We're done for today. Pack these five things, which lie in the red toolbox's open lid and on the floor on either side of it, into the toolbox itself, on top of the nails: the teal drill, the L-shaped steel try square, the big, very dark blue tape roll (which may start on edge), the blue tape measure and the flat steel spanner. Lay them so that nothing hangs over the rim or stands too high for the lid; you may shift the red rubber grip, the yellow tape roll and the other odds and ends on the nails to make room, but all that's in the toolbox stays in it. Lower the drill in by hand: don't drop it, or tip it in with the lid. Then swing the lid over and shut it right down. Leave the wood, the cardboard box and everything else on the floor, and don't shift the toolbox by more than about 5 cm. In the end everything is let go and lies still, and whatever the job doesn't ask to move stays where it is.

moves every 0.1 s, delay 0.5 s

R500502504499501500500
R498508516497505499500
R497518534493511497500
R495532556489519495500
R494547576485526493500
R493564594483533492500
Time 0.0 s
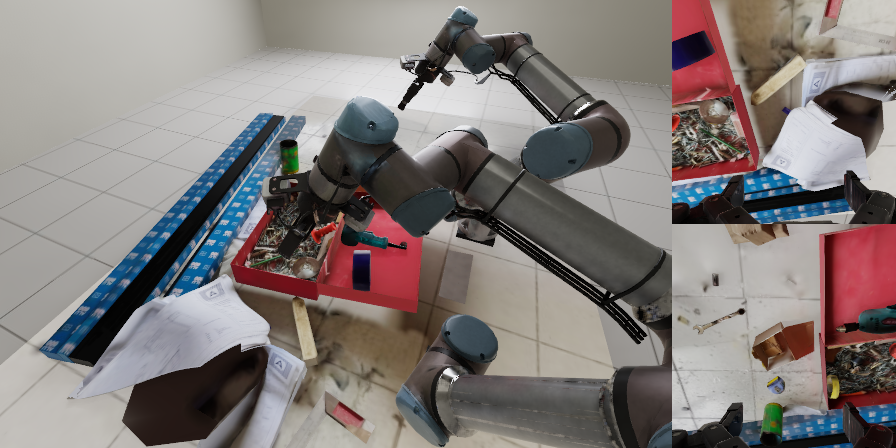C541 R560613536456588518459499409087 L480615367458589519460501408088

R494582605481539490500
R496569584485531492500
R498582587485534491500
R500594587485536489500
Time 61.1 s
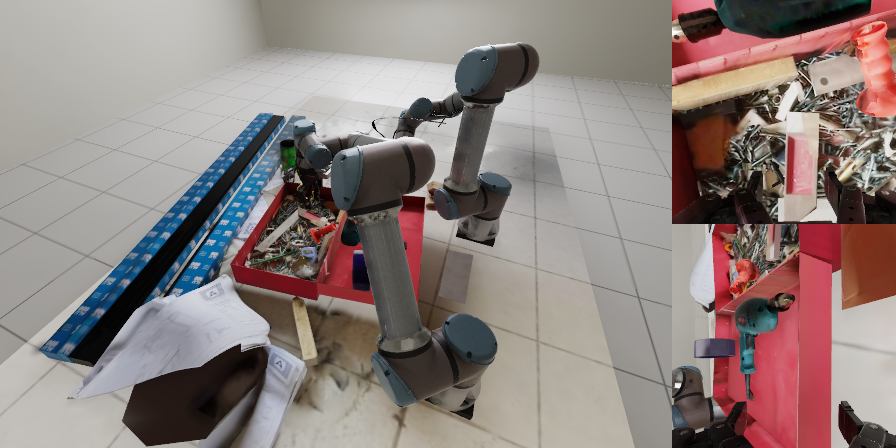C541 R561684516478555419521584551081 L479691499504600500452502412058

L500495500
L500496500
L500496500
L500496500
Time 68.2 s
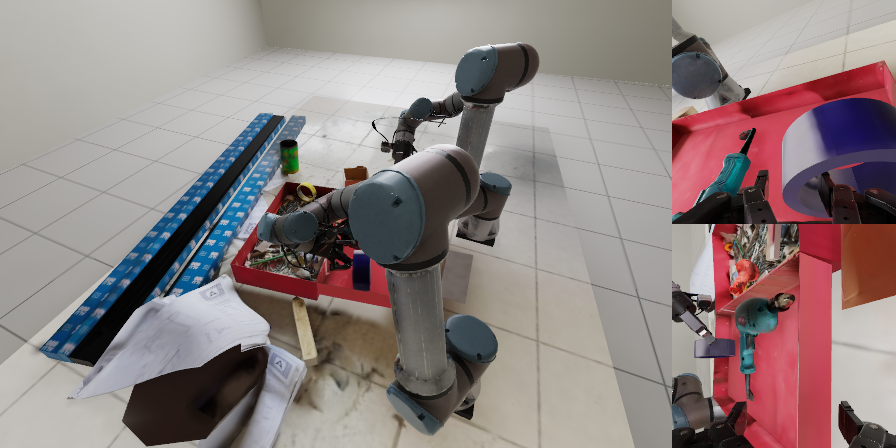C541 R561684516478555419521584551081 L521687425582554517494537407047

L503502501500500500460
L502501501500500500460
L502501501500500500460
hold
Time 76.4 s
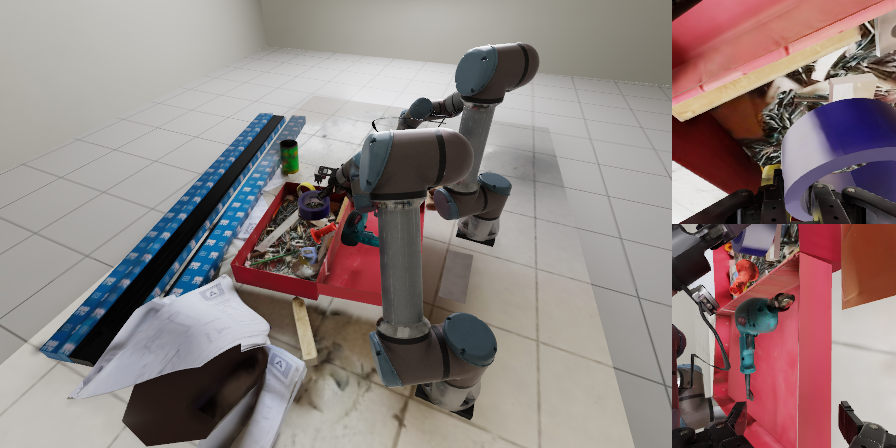C541 R561684516478555419521584551081 L486693510449576541438500422019

L500504500
L501504500
L501504500
L501504500
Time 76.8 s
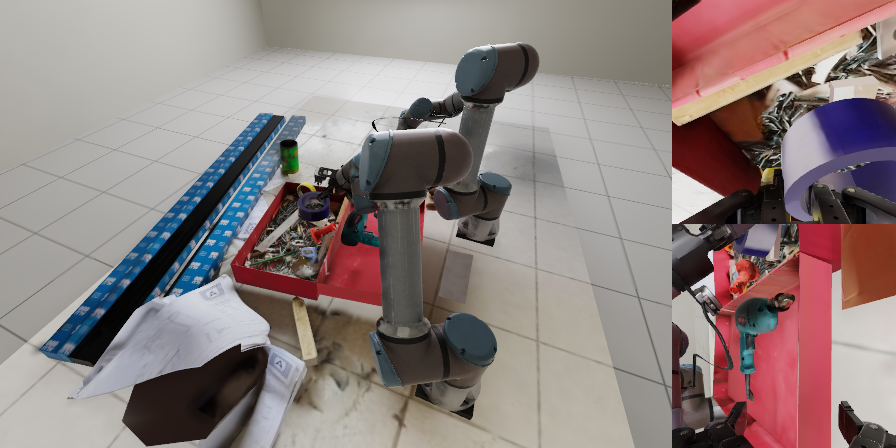C541 R561684516478555419521584551081 L486694510449576541438500422019

L500503500
L500502501500500500521
L500502501500500500521
L500501501500500500521
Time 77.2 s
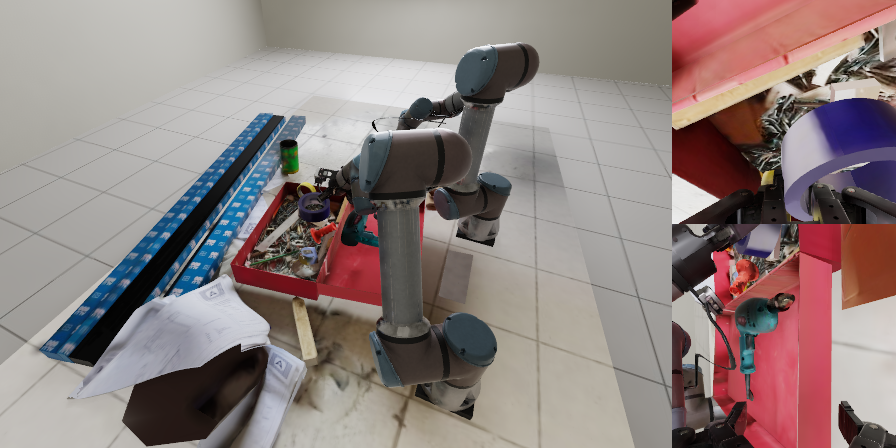C541 R561684516478555419521584551081 L486695510449576541438500422019

L500500501500500500521
L500500501500500500514
hold
hold
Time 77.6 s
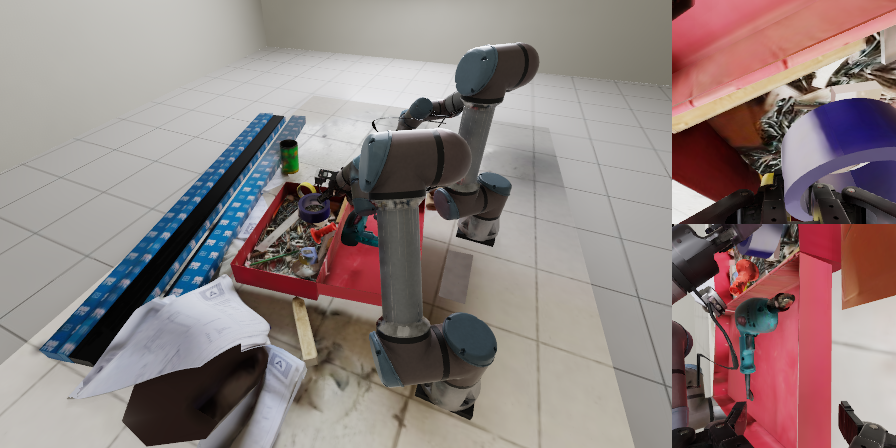C541 R561684516478555419521584551081 L486696510449576541438500422019

L501497501499502500500
L504492500496506500500
L509484499492512499500
L514473497487519498500
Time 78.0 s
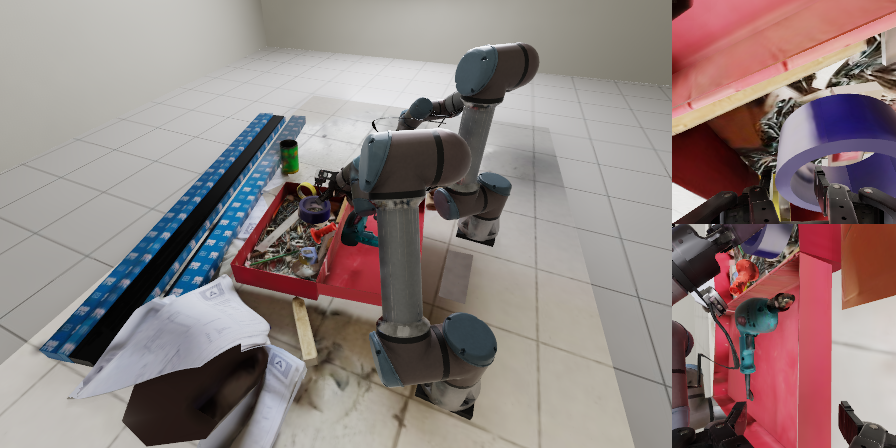C541 R561684516478555419521584551081 L486696510449576541438500422040

L519463494484526498500
L524454489481532497500
L528448484480537496500
L531443479480539495500
L532442475482539494500
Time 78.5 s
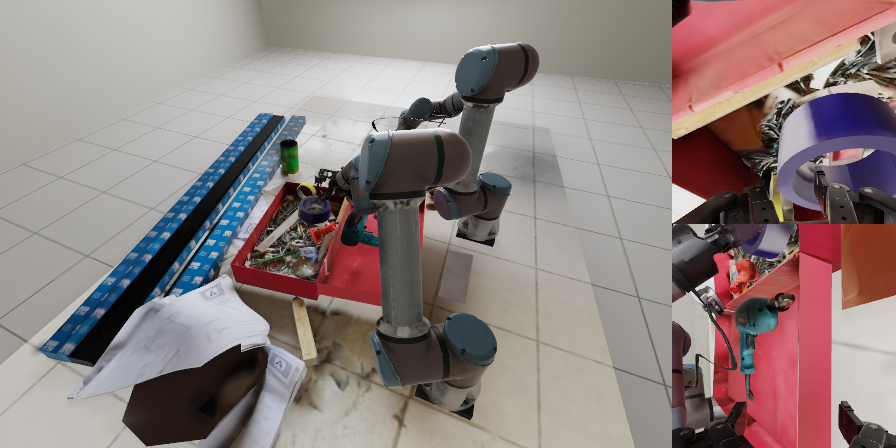C541 R561684516478555419521584551081 L487695509451577540434497425040

L531444473485537494500
L528450474488532495500
L522461479492524496500
L515473485495516497500
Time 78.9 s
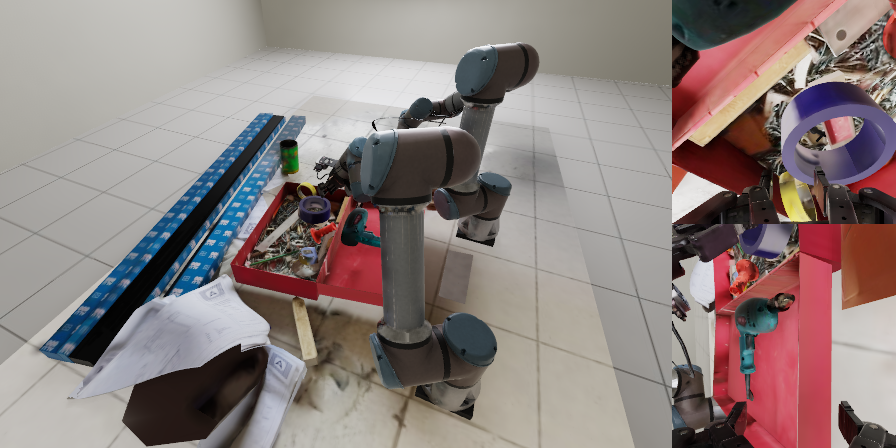C541 R561684516478555419521584551081 L492686507463584538418489444040

L509483491497509498500
L505490495499505499500
L502494498
L501496499
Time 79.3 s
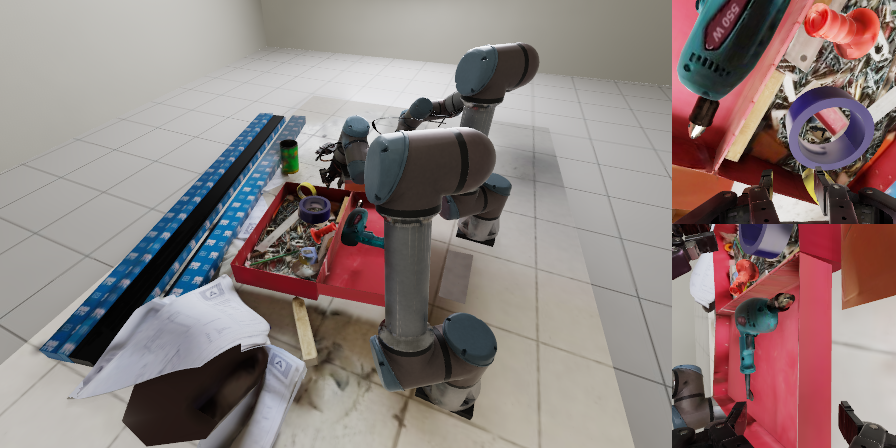C541 R561684516478555419521584551081 L499675502477591535405487470040

L500497500
L500498500
L500498500
L500498500
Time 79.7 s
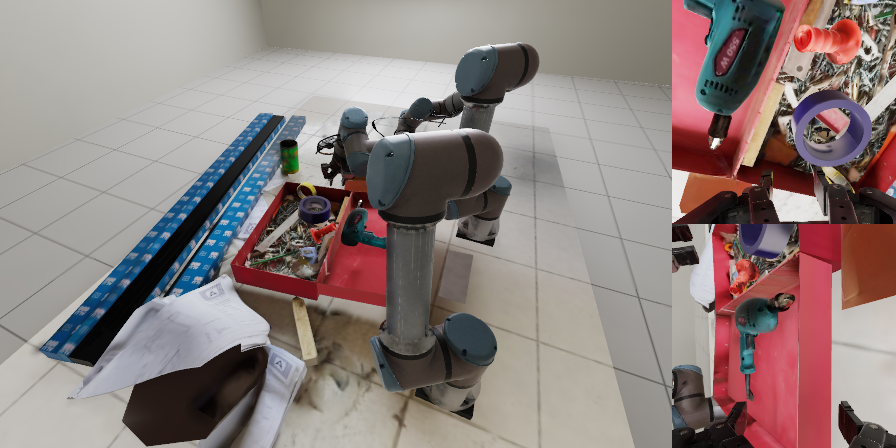C541 R561684516478555419521584551081 L502669499484593534402489484040

L500498500
L500498500
L500498500
L500498500
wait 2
L507506497496503500500
L522520487487513499500
L542537473477526497500
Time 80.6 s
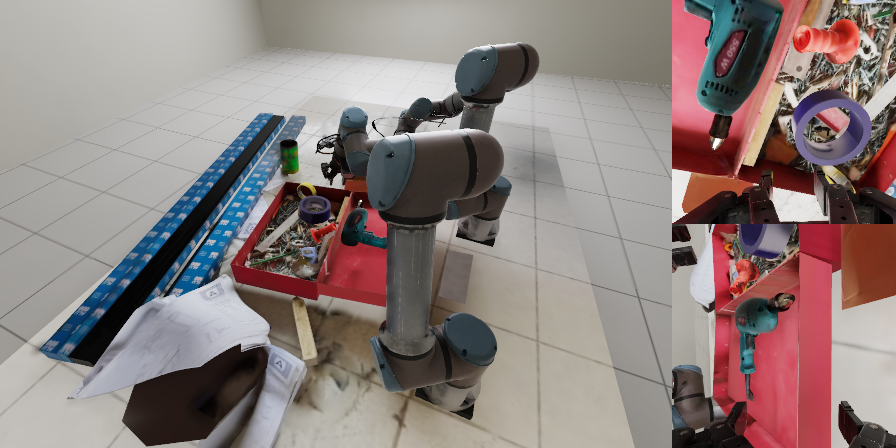C541 R561684516478555419521584551081 L502668499484593534402489485040

L559549459468537494500
L566552451465542492500
L559544454469538492500
L542530465478527493500
L526518477486517495500
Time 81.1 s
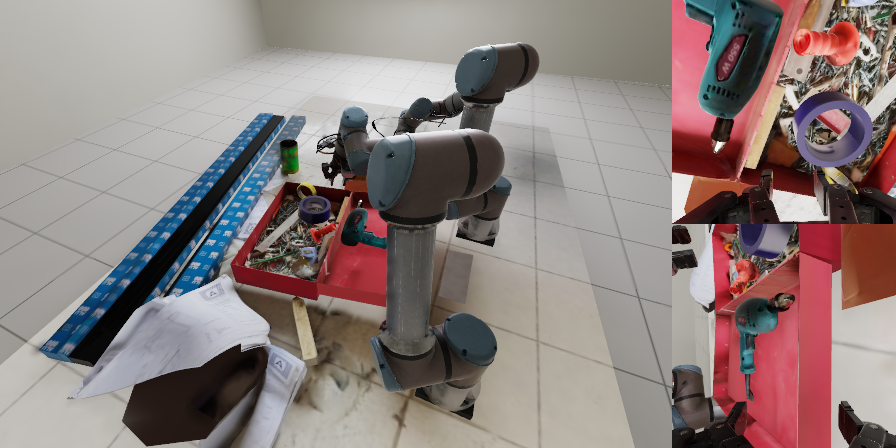C541 R561684516478555419521584551081 L504669497485594532401488488040

L514510487492509497500
L507506494496504499500
L504504497498502500500
L502503499
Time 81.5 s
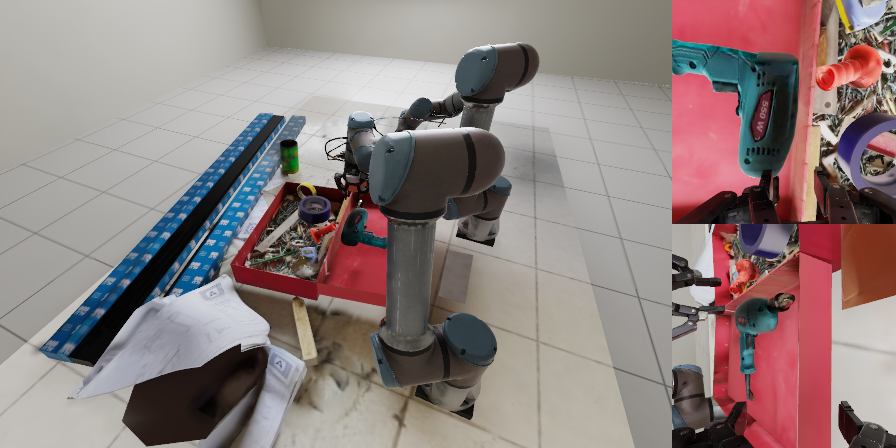C541 R561684516478555419521584551081 L518680487496600509402495521040

L501503500
L501503499
L500503499
L500503499
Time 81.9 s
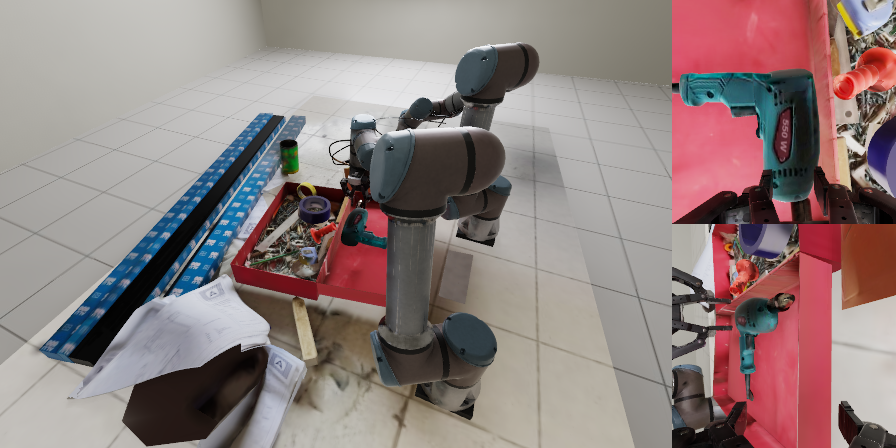C541 R561684516478555419521584551081 L522683483500600501405500532040

L500503499
L500502499
L500502499
L500502499
L500502500
L501502500
L500506497499500500540
L499509494499500500540
L498513492499500500540
L497515491500500500540
L496516490500499500533
L496516489500499500519
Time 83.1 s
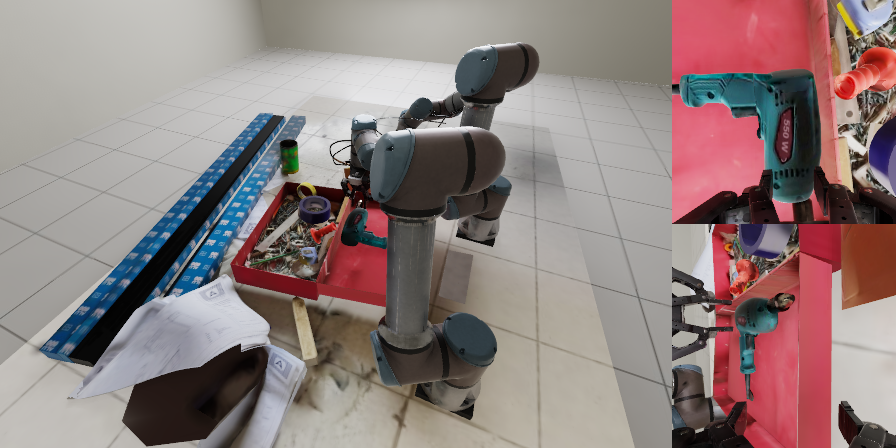C541 R561684516478555419521584551081 L523683483500600500405500532040

L496516489500499500507
L496516489500499500507
L496516489
L496516489
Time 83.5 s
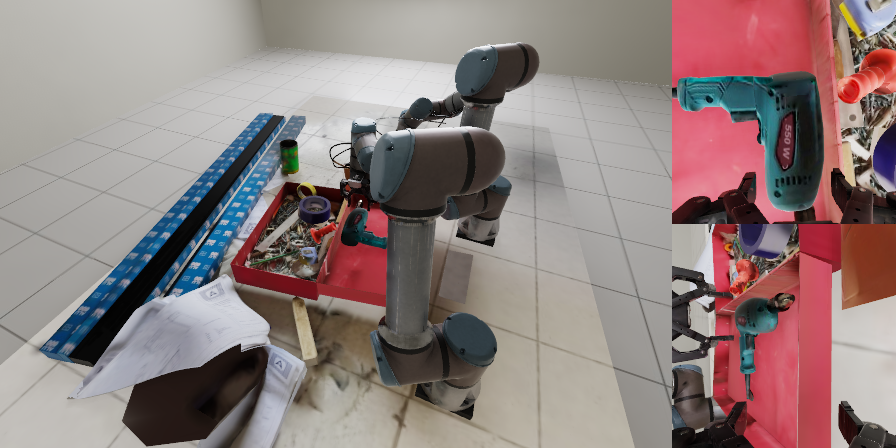C541 R561684516478555419521584551081 L523686482500600500405500533075

L498515490
L499515491
L502514493
L504514494
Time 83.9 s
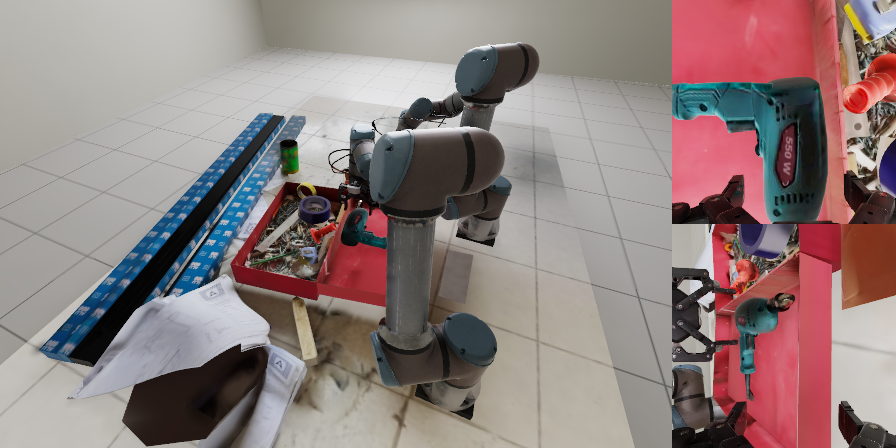C541 R561684516478555419521584551081 L522690479500600500405500532087

L507511495
L511508495
L513506495
L514503495
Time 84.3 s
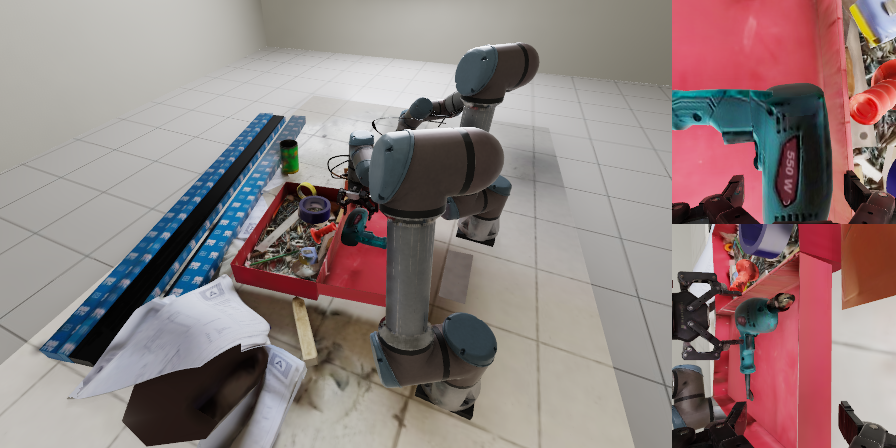C541 R561684516478555419521584551081 L521693477500600500405500532087

L511501496
L512501496
L512501496
L500500500
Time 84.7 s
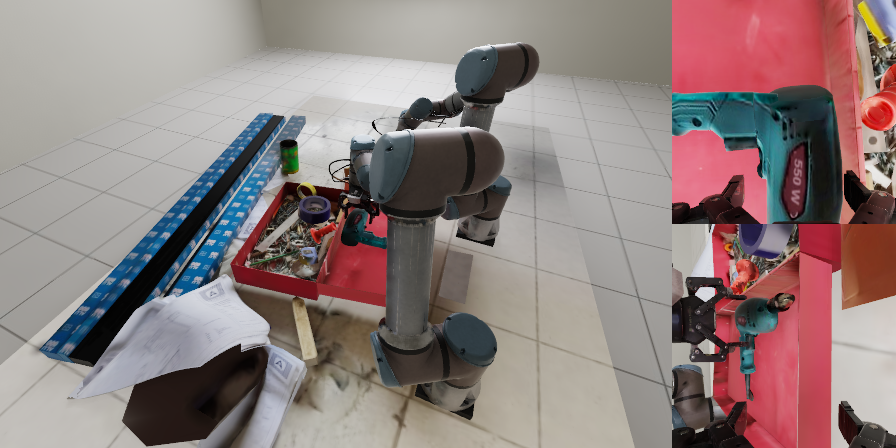C541 R561684516478555419521584551081 L522696475500600500405500532087

hold
L494500502
L494500502
L494500502
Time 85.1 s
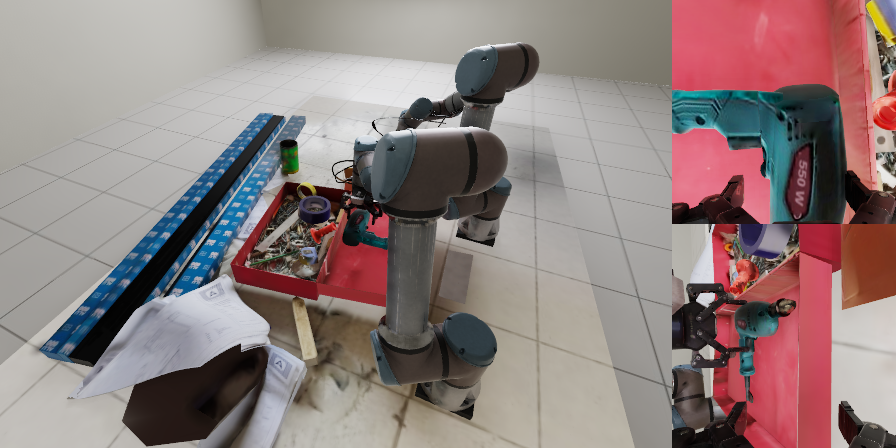C541 R561684516478555419521584551081 L524696475499600501405499531088

L496500502
L498500501
hold
hold
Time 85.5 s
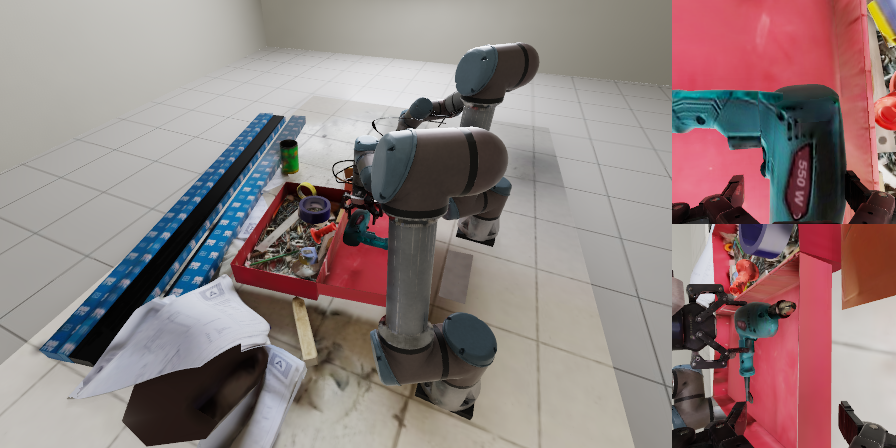C541 R561684516478555419521584551081 L524696475500600500405500532087

hold
hold
L500502503502500504500
L500503506503500507500
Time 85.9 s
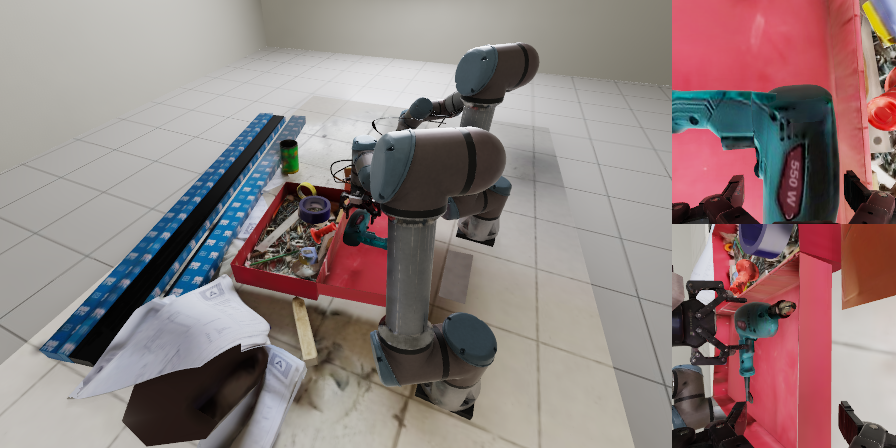C541 R561684516478555419521584551081 L523696475500600500405500532087

L500504509504500510500
L499504510504500511500
L499503509503499510500
L499503508503499508500
L500504507502499506500
L500504506501500504500
L501505505
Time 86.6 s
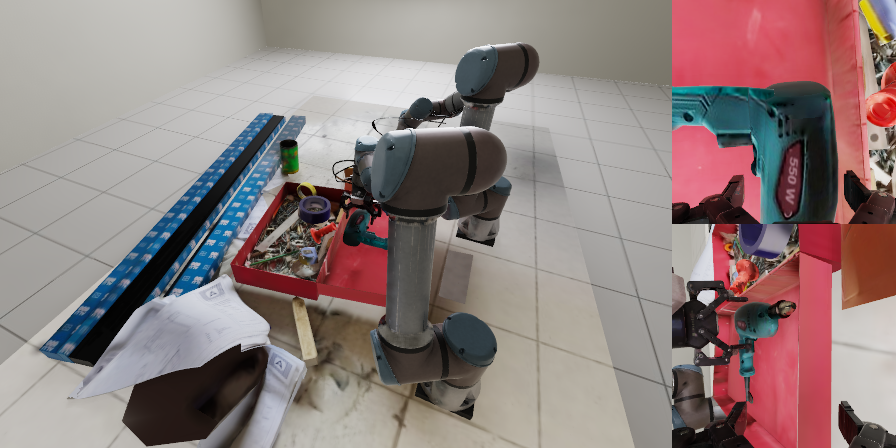C541 R561684516478555419521584551081 L523697476495600502405495532087

L501506504
L501506503
L500505503
L500504503
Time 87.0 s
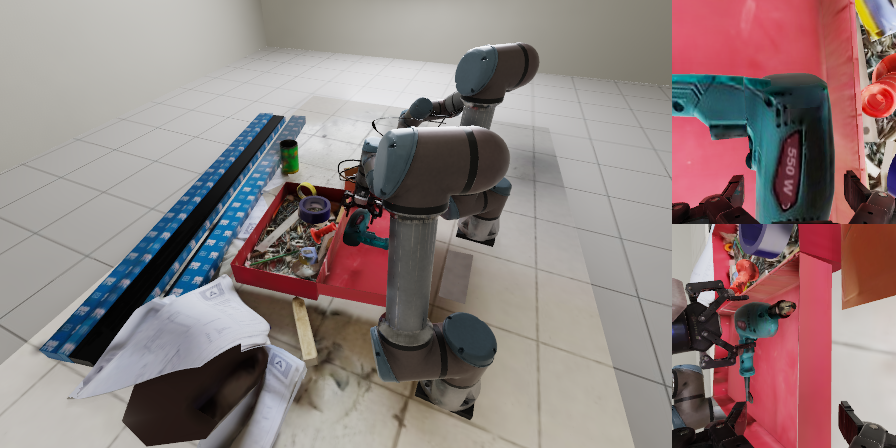C541 R561684516478555419521584551081 L523697478488599504406487531087

L500504503
L500504502
L500504502
L500504501
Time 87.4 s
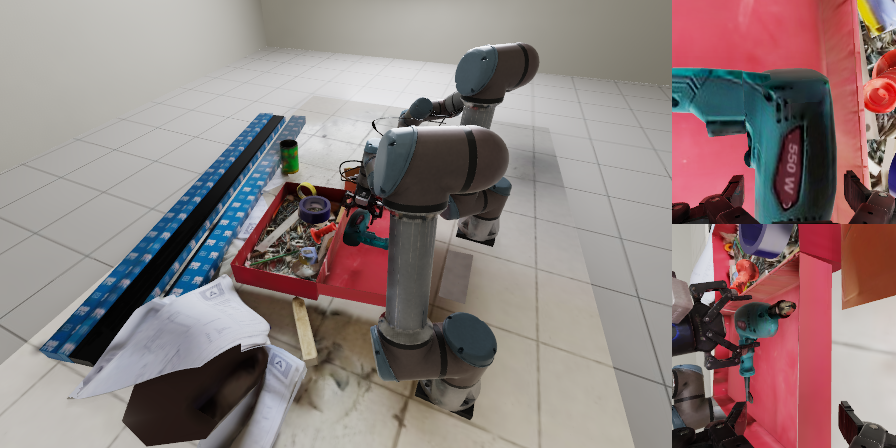C541 R561684516478555419521584551081 L523699479487599504406486531087

L501504501
L501504501
L501504500
L500504500
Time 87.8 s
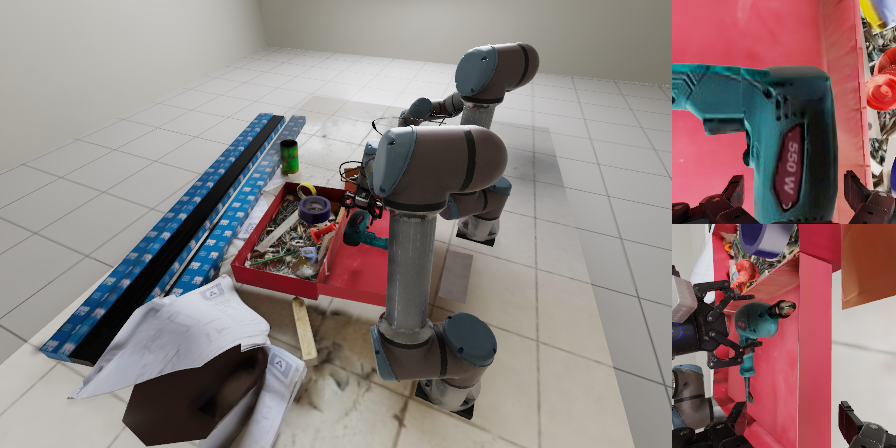C541 R561684516478555419521584551081 L523700480487599504406486531087

L500504499
L500505499
L500505499
L500505499
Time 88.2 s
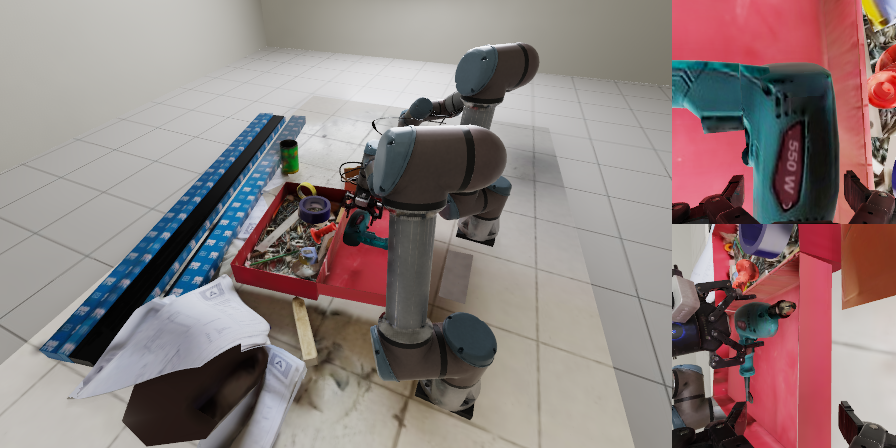C541 R561684516478555419521584551081 L523700480487599504406486531087

L500503499
L500502500
hold
hold
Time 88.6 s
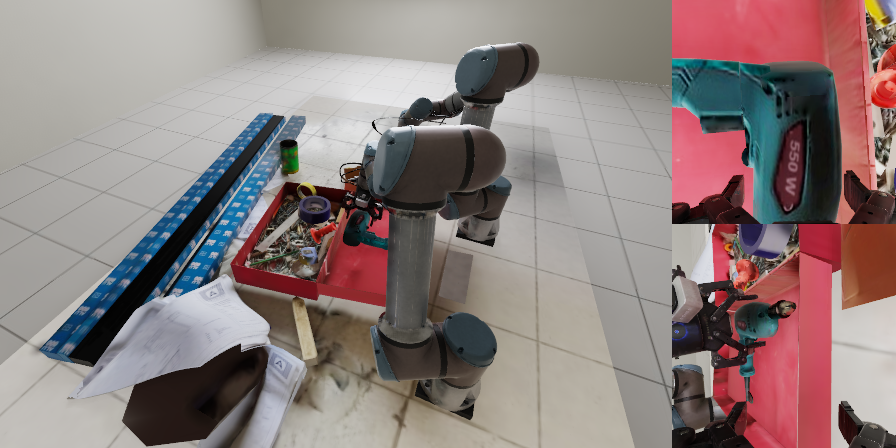C541 R561684516478555419521584551081 L523701480487599504406486531087

hold
hold
L500503499
L500505498
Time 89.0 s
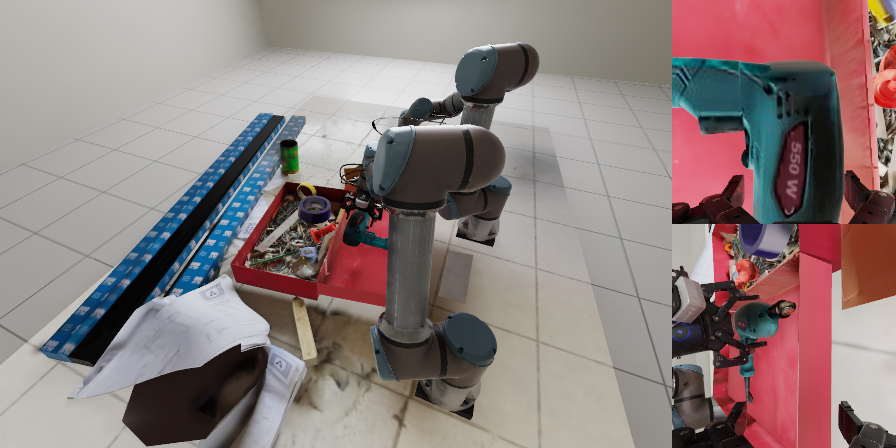C541 R561684516478555419521584551081 L523702480487599504406486531087

L500505498
L499505496
L499505495
L499504495
L499504494
L498503494
L498502494
L498501494
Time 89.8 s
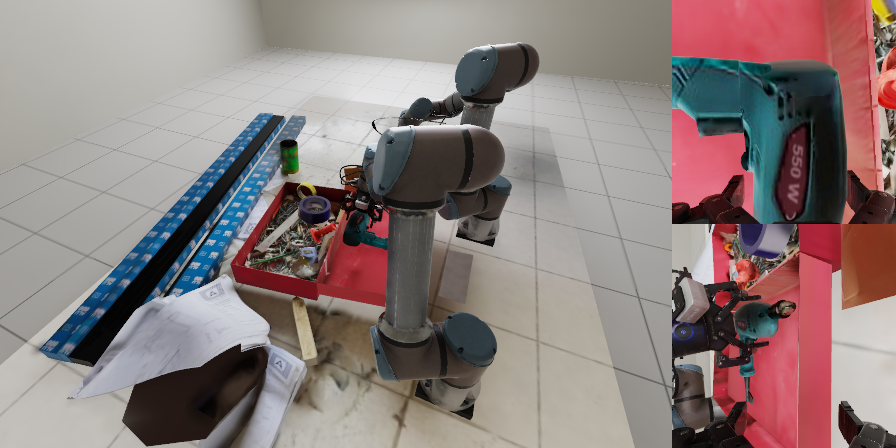C541 R561684516478555419521584551081 L523703480487599505406486531087

L498500495
L498499495
L498499495
L499499495
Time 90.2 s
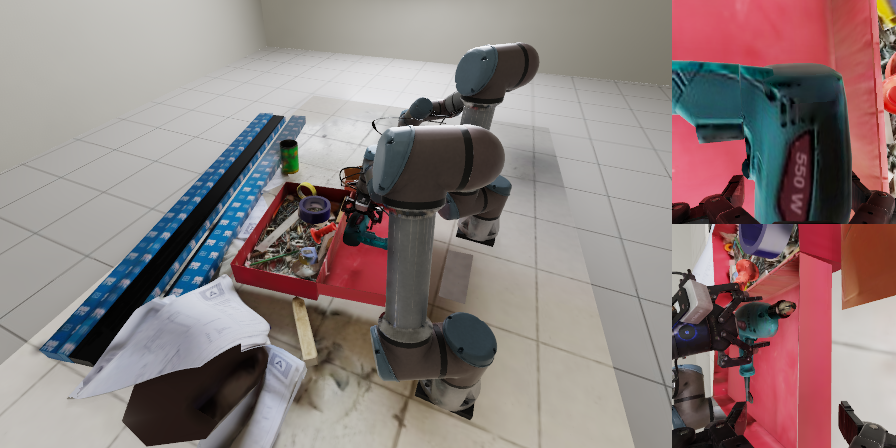C541 R561684516478555419521584551081 L523704479487599504406486531087

L499499496
L499499496
L498499496
L498499495
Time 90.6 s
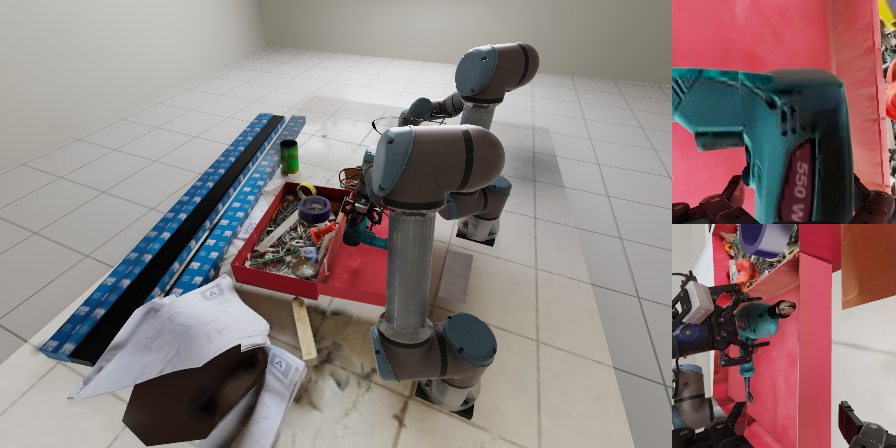C541 R561684516478555419521584551081 L522705478487599504406486531087

L498499495
L499499496500500500460
L499499496500500500460
L499499497500500500460
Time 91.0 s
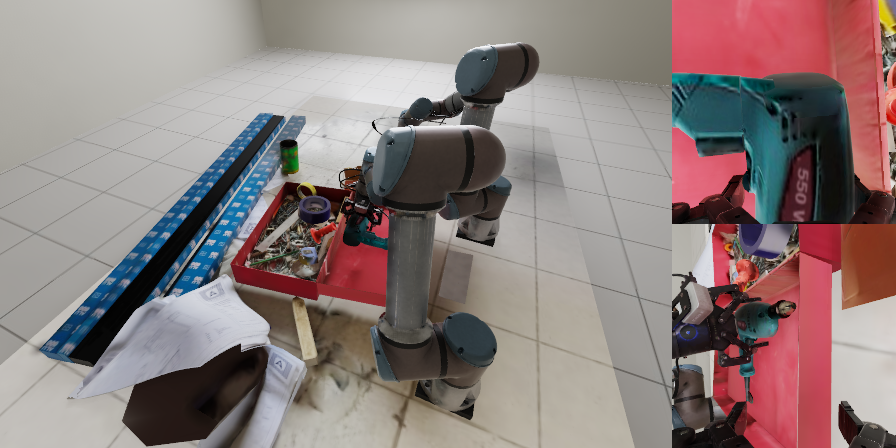C541 R561684516478555419521584551081 L522705477487599504406486531087

L499499498
L500499498500500500460
L500499499500500500460
L501490499500500500460
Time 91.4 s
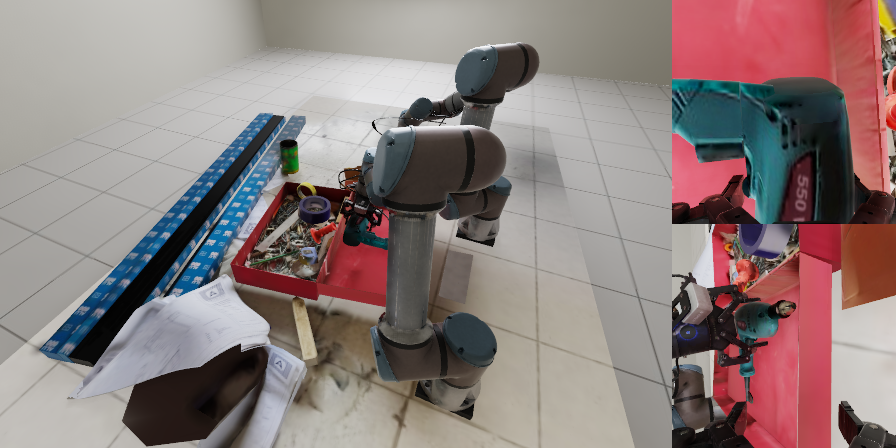C541 R561684516478555419521584551081 L522705476487599504406486531087

L503468498
L507438495
L510411492
L511399487
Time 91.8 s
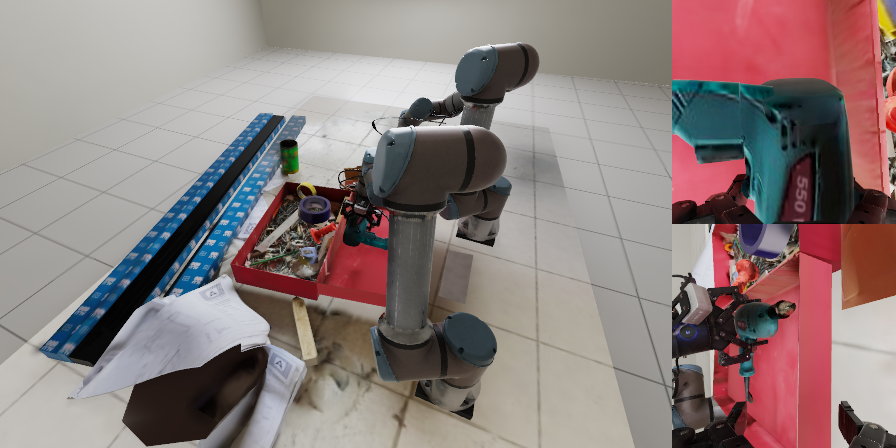C541 R561684516478555419521584551081 L522705475486599504406486531082

L510410486
L507434488
L505458492
L503476496
